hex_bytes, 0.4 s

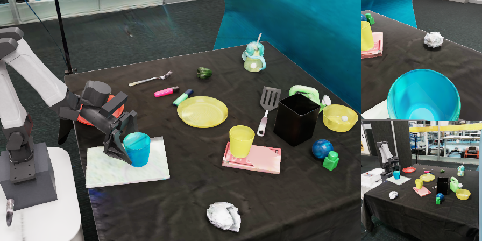R -135 741 800, 82 36 -45, -47 -1 -88, 62. Camera 805, 0 61 79, 100 0 0

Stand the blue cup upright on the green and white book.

73D80E7D07E47FB8016FC
